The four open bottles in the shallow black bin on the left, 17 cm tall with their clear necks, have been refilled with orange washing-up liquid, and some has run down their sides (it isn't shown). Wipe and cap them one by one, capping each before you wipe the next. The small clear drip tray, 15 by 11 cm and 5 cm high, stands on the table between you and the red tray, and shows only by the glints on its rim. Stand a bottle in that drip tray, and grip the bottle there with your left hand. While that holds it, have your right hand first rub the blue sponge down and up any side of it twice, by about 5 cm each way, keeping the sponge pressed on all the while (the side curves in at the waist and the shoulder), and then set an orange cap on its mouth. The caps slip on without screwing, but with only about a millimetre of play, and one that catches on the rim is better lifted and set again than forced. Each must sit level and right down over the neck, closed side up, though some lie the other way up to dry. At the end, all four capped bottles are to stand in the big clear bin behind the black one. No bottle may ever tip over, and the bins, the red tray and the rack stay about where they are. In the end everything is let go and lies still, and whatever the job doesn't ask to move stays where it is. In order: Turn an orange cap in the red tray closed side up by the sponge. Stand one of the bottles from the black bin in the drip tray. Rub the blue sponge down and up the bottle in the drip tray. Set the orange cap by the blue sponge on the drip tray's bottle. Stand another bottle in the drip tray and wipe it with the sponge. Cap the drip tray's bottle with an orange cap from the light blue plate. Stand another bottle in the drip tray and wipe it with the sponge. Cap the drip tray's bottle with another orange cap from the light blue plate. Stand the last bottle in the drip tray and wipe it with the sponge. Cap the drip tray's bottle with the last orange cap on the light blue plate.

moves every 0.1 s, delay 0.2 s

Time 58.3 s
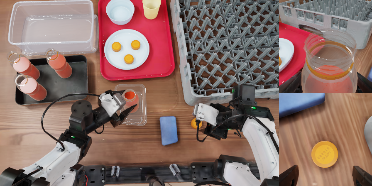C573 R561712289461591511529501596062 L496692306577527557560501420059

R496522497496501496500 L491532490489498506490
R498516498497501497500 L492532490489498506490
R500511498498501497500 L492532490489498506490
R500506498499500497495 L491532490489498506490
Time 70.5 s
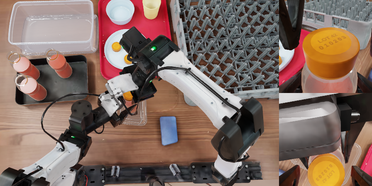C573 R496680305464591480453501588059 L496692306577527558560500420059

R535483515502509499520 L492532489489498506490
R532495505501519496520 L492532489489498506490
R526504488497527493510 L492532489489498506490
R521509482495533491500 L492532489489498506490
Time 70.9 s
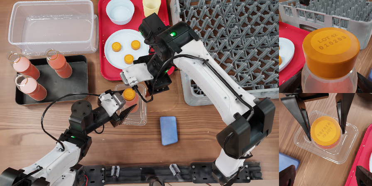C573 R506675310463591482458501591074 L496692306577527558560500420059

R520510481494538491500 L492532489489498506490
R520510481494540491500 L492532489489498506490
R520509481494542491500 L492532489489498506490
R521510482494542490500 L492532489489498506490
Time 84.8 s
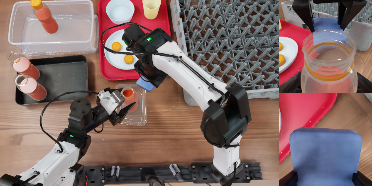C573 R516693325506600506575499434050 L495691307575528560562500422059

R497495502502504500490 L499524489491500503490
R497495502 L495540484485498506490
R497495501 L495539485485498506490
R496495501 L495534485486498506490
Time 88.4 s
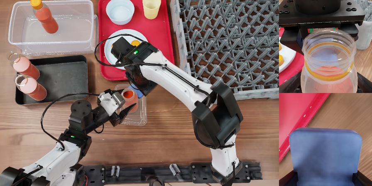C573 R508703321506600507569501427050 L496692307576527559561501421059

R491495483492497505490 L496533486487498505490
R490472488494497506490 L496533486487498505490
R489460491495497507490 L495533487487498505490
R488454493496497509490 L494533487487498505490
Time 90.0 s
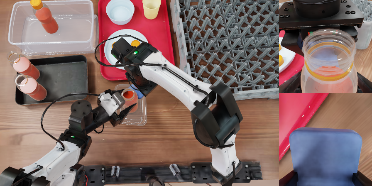C573 R508704321506600506569500427050 L496692307576527559561501421059

R492495483492497505490 L496533487487498505490
R491472488494497506490 L496533487486498505490
R490460491495497507490 L495533487486498505490
R487455493495497509490 L495533487487498505490
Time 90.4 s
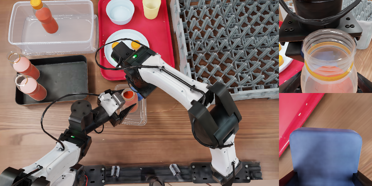C573 R508707320506600506568500427050 L496692307576527559561501421059

R485458491495497510490 L495533487487497505490
R483462489495496510490 L495533487486498505490
R484475489495496510490 L495533487486497505490
R484485489495497510490 L495533487487497505490
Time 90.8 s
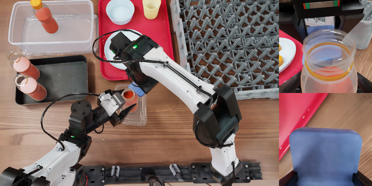C573 R509694320509599505568497427050 L496692307576527559560501420059

R502496497497497505490 L495533487486497505490
R518500506499498501490 L494533488486497505490
R532503505500493499490 L494533488486497505490
R544505501501489498490 L494533488487497505490
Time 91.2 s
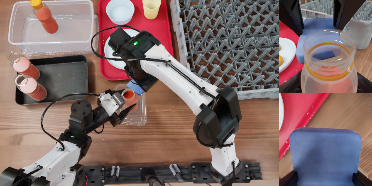C573 R508690320507600504569498428050 L496692307576527559560501420059

R537504477502477500490 L495533488486497505490
R527502454502466502490 L495533487486497505490
R524504440501460502490 L494533488486497505490
R522507437500457502490 L494533488487497505490
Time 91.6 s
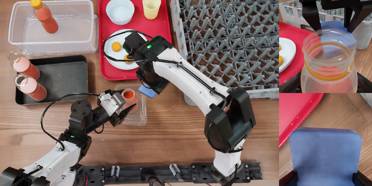C573 R519695317509600504577496436050 L496692307576527559560501420059

R521509445500462501490 L494533488486497505490
R518508453500466502490 L495533487486497505490
R511504468501475503490 L495533487487497505490
R506500479501483503490 L494533488486497505490
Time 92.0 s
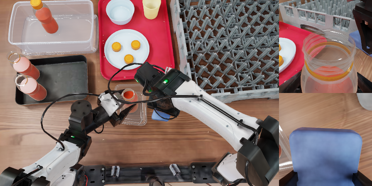C573 R526698298506600507595497470050 L496692307576527559560501420059

R501499489501490503490 L494533488486497505490
R501500493500494503490 L494533488486497505490
R501501495500496502490 L495533487486497505490
R501500495500497502490 L495533487487497505490
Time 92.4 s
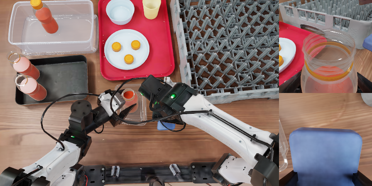C573 R528698293504600509599498486050 L496692307576527559560501420059

R501500495500497503490 L495533488486497505490
R501500495500497503490 L494533488486497505490
R502500495500498502490 L494533488486497505490
R501500496500498502490 L494533488487497505490
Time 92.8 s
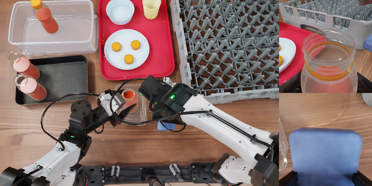C573 R528698293504600509599497487050 L496692307576527559560501420059

R501500496500498503490 L495533488486497505490
R501500496500498503490 L495533487486497505490
R501501496500498502490 L494533488486497505490
R501500496500498502490 L494533488487497505490
R501500496500498503490 L494533488487497505490
R501500496500498503490 L495533487486497505490
R501501496500498502490 L495533487486497505490
R501500496500498503490 L495533488486497505490
R501501496500498503490 L494533488486497505490
R501501496500498502490 L494533488487497505490
R502500495 L494533488487497505490
R502500495 L494533488486497505490
R502500495 L495533487486497505490
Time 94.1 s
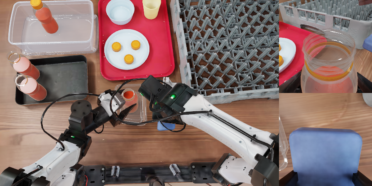C573 R528698293503600509599498487050 L496692307576527559560501420059

R502500495 L495533487487497505490
R502500495 L495533488486497505490
R501500497 L494533488486497505490
R500501498 L494533488486497505490
R499501498 L494533488486497505490
R499501498 L495533487487497505490
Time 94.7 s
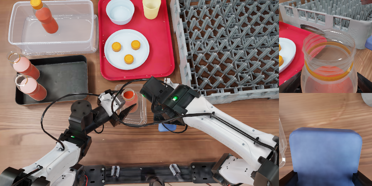C573 R529698292503600510599498488050 L496692307576527559560501420059

R499501498 L495533487487497505490
R499501498 L494533488486497505490
R502511486499493502490 L494534488486497505490
R506521474499485502490 L494533488487497505490
R509538470498484500490 L495533487486497505490
R508550475497486499490 L495533487486497505490
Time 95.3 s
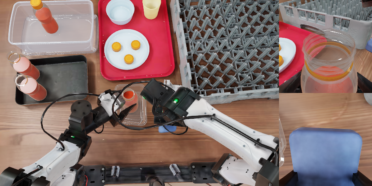C573 R529700290502599510600499492050 L496692307576527559560501420059

R506550484496492498490 L494533488487497505490
R506545489496496498490 L494533488486497505490
R504533493496499498490 L494533488486497505490
R504525493496500498490 L495533488487497505490
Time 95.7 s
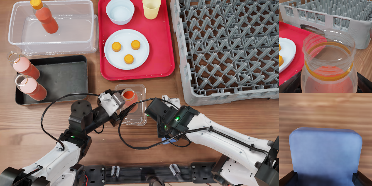C573 R531713284499599511600500505050 L496692307576527559560501420059

R502515495497500498528 L495533487486497505490
R502509496497500499528 L495533488486497505490
R501506496498500499517 L494533488487497505490
R501506496 L494533488486497505490
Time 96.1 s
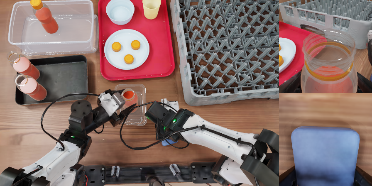C573 R531721283500599510600500506068 L496692307576527559560501420059

R502506496 L494533488486497505490
R502505497 L495533488486497505490
R497495502499501501500 L495533487486497505490
R493485507500500502500 L495533488487497505490
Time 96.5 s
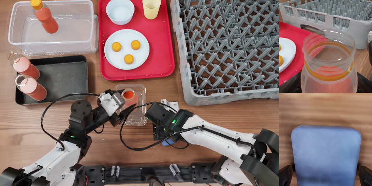C573 R531721283500599510600500506077 L496692307576527559560501420059

R493475508 L494533488487497505490
R492467510501501504500 L494534488486497505490
R493456520503498505500 L494533488486497505490
R494447530504496505500 L494533488486497505490
R490459555507488507500 L495533487487497505490
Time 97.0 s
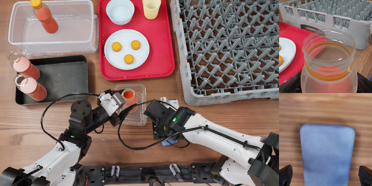C573 R531714284500600510600499507077 L496692307576527559560501420059

R487477574510481508500 L495533487487498505490
R487492581510475506500 L494533488486497505490
R487498578508471504500 L495533488486497505490
R481497576509468505500 L495533487486498505490
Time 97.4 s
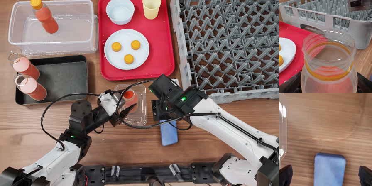C573 R528702298493598517599505513077 L496692307576527559560501420059

R474495577510467506500 L495533487486497505490
R467495574510467506500 L495533487487497505490
R463496571510467506500 L495533487487497505490
R458497567509468507491 L494533488486497505490
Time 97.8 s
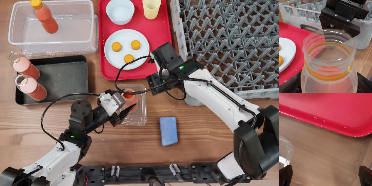C573 R522702327482595526591506542077 L496692307576527559560501420059

R455498563509469507491 L494533488486497505490
R444498556509469508489 L494533488486497505490
R437499550509468508493 L495533488487497505490
R434500545508469508500 L495533487486497505490
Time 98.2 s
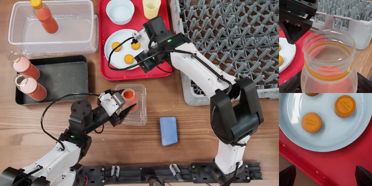C573 R507700350468590529573504568067 L496692307576527559560501420059

R433501542508470508500 L494533488486497505490
R441509532508472508500 L494533488486497505490
R453517524509473509500 L494533488486497505490
R474528509505479506500 L495533487486497505490
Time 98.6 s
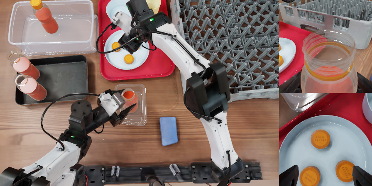C573 R488699367455585527551500586062 L496692307576527559560501420059

R489535499501484504500 L495533487486497505490
R496527497499490503500 L495533488487497505490
R500522495497494502500 L494533488487497505490
R500517496496496501500 L494533488486497505490
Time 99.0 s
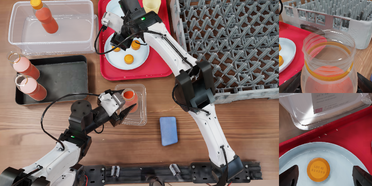C573 R479704371446581524535495594062 L496692307576527559560501420059

R500515497496497501500 L494533488486497505490
R500513498496498501500 L494533488486497505490
R500513498496499502500 L495533487486497505490
R500513499496499502500 L495533487487498505490
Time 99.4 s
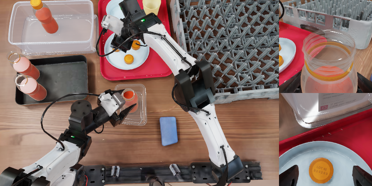C573 R479706370445580522530495595062 L496692307576527559560501420059

R501513498496499501500 L495533487486497505490
R500513498496499501500 L495533487486497505490
R500513499496499501500 L495533487486497505490
R501513499496499501500 L494533488487497505490
R501513499497499501500 L494533488487497505490
R501513499497499502500 L494533488486497505490
R501513499496499501500 L494533488486497505490
R501513498496499501500 L495533488486497505490
R500511499496499501500 L495533487487497505490
R500510500497499502500 L495533487486497505490
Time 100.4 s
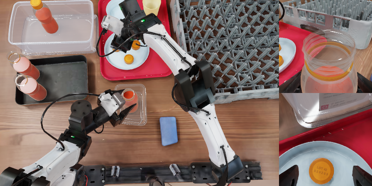C573 R479707370445580522530495595062 L496692307576527559560501420059

R500510500497499502500 L494533488486497505490
R500510500497499502500 L494533488487497505490
R500510500497499502500 L494533488487497505490
R500510500497499502500 L494533488486497505490
R500510500497499502500 L495533487486497505490
R500510500497499501500 L495533487486497505490
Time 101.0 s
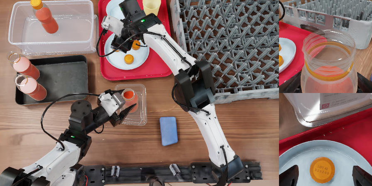C573 R479707370445581521530495595062 L496692307576527559560501420059

R501509501 L494533488486497505490
R501503502 L494533488487497505490
R501497503 L494533488487497505490
R501495504 L495533487486497505490
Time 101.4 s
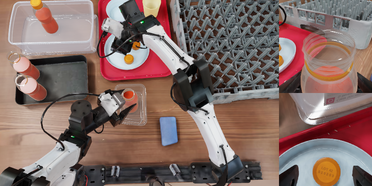C573 R478711369444581518529499596062 L496692307576527559560501420059

R501495504 L495533487486497505490
R502503504500501500500 L494533488486497505490
R503511505498501499500 L494533488487497505490
R504519503497501498500 L494533488486497505490
R505524502496501497500 L495533487486497505490
R506517501497501498500 L495533487486497505490
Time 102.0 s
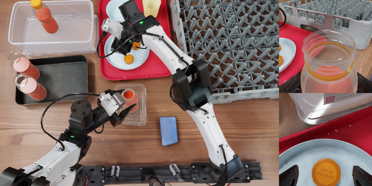C573 R478712369444581517529499596062 L496692307576527559560501420059

R505509503 L495533487486497505490
R504501504 L494533488487497505490
R504500504 L494533488487497505490
R504500504 L494533488486497505490
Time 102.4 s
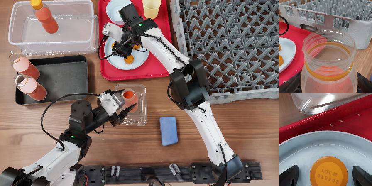C573 R478718368446583514529502596062 L496692307576527559560501420059

R504500504 L494533488486497505490
R504500504 L494533488486497505490
R504500504 L495533487487497505490
R504500504 L495533487487498505490
R503500503 L495533487486497505490
R501500502 L495533487486497505490
L495533488486497505490
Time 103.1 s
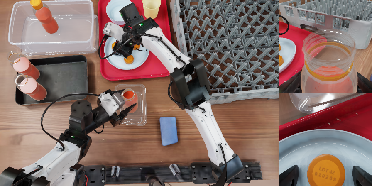C573 R479718369446583515529502596062 L496692307576527559560501420059

L494533488486497505490
L494533488486497505490
R499498501 L494533488487497505490
R499498500 L495533488487497505490
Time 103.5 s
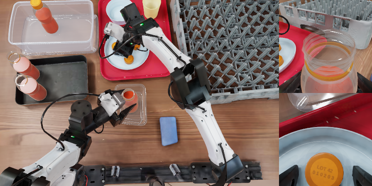C573 R480719369446583515530502595062 L496692307576527559560501420059

L495533487486497505490
L494533488486497505490
R500499499500499499495 L494533488486497505490
R500499500500499499495 L494533488487497505490
R500499500500500499492 L495533487487497505490
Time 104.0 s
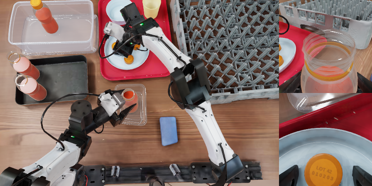C573 R479719369446583515530502595062 L496692307576527559560501420059

R500500499500500500492 L495533487486497505490
R500501499499500499492 L494533488486497505490
R500502498499500499492 L494533488486497505490
R500501499499500499492 L494533488487497505490
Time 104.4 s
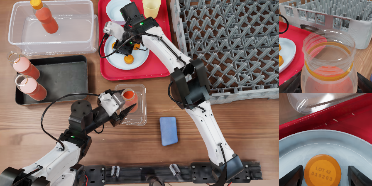C573 R479718370446583515529501596051 L496692307576527559560501420059

R501501498499500500492 L495533488487497505490
R500501499500500500492 L495533487486497505490
R500501498500500500492 L494533488486497505490
R501502498499500499492 L494533488487497505490
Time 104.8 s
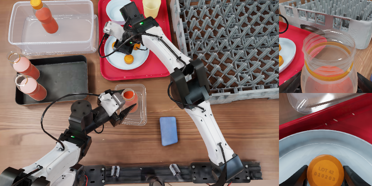C573 R479718370446583515529502596039 L496692307576527559560501420059

R501502497499500499495 L494533488486497505490
R501502497499500499495 L495533487486497505490
R502500495498500500506 L495533487486497505490
R503499492 L495533488486497505490
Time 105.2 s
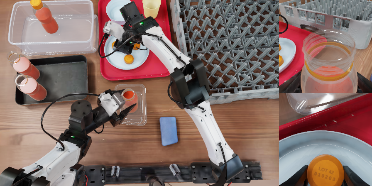C573 R479718370446583515529501596038 L496692307576527559560501420059

R502489494499500501500 L494533488487497505490
R501479496501500502500 L494533488487497505490
R500457497503501505500 L494533488486497505490
R500435497506502508500 L494533488486497505490
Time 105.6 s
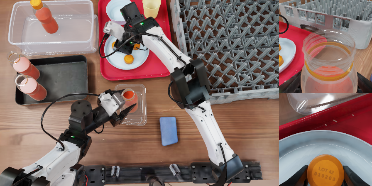C573 R479718370446582515529502596038 L496692307576527559560501420059

R506422481507495512500 L495533487487497505490
R513415466508488515500 L495533487487498505490
R521426446504483517500 L494533487486497505490
R524439435502479518500 L494533488486497505490
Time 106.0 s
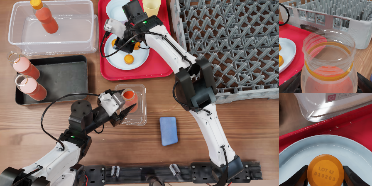C573 R481707366441579516527501596038 L496692307576527559560501420059

R525451427499477517500 L495533487486498505490
R524455423498476517500 L495533487487498505490
R523453423499475519500 L495533487487498505490
R523451423500475520500 L495533487486498505490
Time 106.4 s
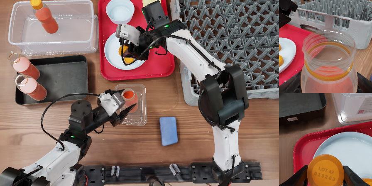C573 R490692348428569504510505599038 L496692307576527559560501420059

R523450425501475521500 L495533487486498505490
R523450426502475522500 L495533487486498504490
R511462432504477519500 L495533487486498504490
R498474438507478516500 L495533487486498505490
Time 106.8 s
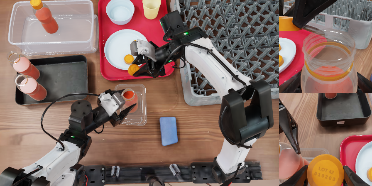C573 R499681325421558481486513598038 L496692307576527559560501420059

R488490459509486508500 L496533487486498505490
R483500476509492502500 L496533487486498505490
R487501485506497500500 L495533487486498505490
R494501487502499497500 L495533487486497505490
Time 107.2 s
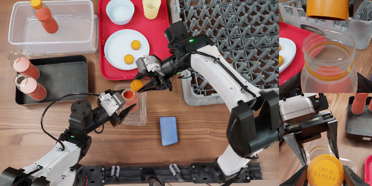C573 R500676311419549469467506594038 L496692307576527559560501420059

R498499488 L495533487486498505490
R499497489 L495533487486497505490
R499497489 L495533487487498505490
R499497489 L495533487486498505490
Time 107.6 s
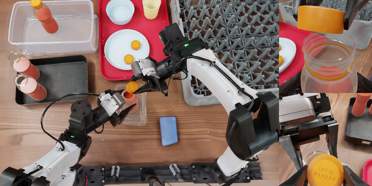C573 R498677310419550470466502594038 L496692307576527559560501420059

R499497489 L495533487486497505490
R499497489 L495533487486498505490
R499497490 L495533487486497505490
R500498492 L495533487487497505490
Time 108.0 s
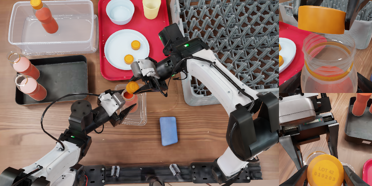C573 R497677310419551470466502594038 L496692307576527559560501420059

R501498492 L495533487486497505490
R501498492 L494533488486497505490
R500498492 L494533488487497505490
R500498493 L494533488487497505490
R500498493 L494533487486497505490
R500498493 L495533487486497505490
R500498493 L495533487486497505490
R500498493 L494533488486497505490
R500497494 L494533488487497505490
R501497497 L494533488487497505490
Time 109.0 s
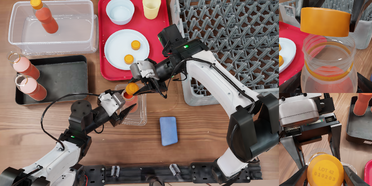C573 R497677309420552469466503594038 L496692307576527559560501420059

R501498498 L495533487486497505490
L495533487486497505490
L494533488487497505490
L494533488486497505490
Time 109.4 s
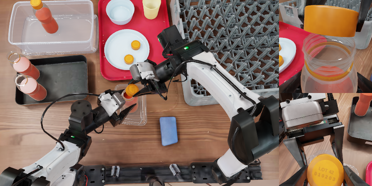C573 R497676308420552469466502594038 L496692307576527559560501420059

L494533488486497505490
L495533488486497505490
R500499497499500500500 L495533487487497505490
R499500495498499500500 L495533488486497505490
R498506495496499499500 L494533488486497505490
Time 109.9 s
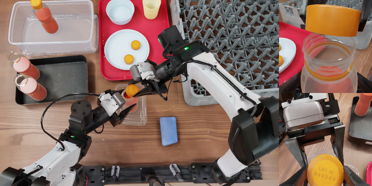C573 R497676307420552469466502594038 L496692307576527559560501420059

R497512496495499498500 L494533488487497505490
R498513495493499497500 L494533488487497505490
R499512495493499497500 L494533488486497505490
R499511494493499497500 L495533487486497505490
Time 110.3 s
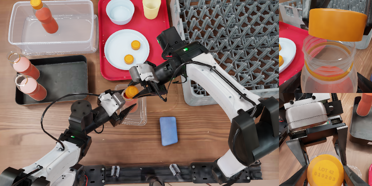C573 R497676306421552468465503594038 L496692307576527559560501420059

R498511494494498497500 L495533487487498505490
R494511495496497498500 L495533488486497505490
R490511497498497500500 L495533488486497505490
R488511497499496500500 L495533488486497505490
R485512495500495501500 L494533488486497505490
R486506498504499492500 L494533488487497505490
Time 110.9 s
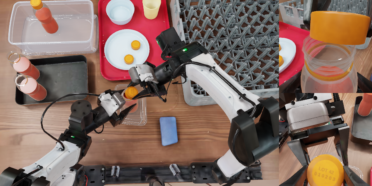C573 R497676306421552468464503593038 L496692307576527559560501420059

R488500502508504484500 L495533487487497505490
R491503502509504477500 L495533487486498505490
R493507502508502475500 L495533487487498505490
R495507502507501478500 L495533487487498505490
